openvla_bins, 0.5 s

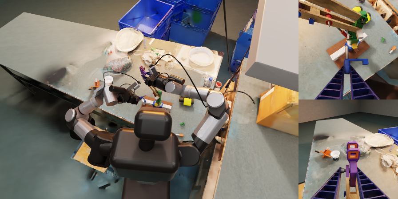R -38 -177 1121, -70 -44 56, 68 -64 36, 33. L -65 -9 1124, 59 5 81, 60 64 -47, 14. Camera 1221, 1 -49 -87

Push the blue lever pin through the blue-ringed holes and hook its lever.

128 128 128 128 128 128 0 114 90 130 126 123 110 0
